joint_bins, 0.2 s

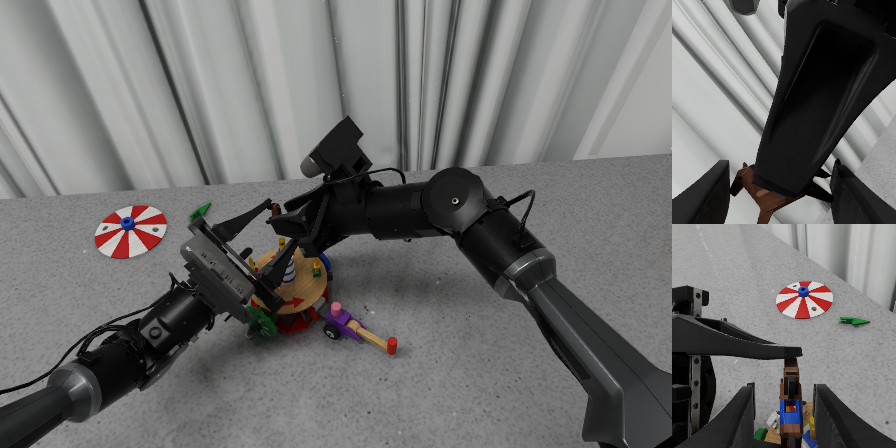R joints 21 97 -94 53 50 -56, 399 -13 223, 39 79 -47, 85 -51 -15, 30. L joints -28 99 -58 27 -57 17, 397 0 211, 62 -74 26, -48 -62 -62, 50. Camera 2 -30 654, 66 -7 -75, -10 -99 0

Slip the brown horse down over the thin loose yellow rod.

128 129 128 129 127 127 76 128 128 128 128 128 128 20
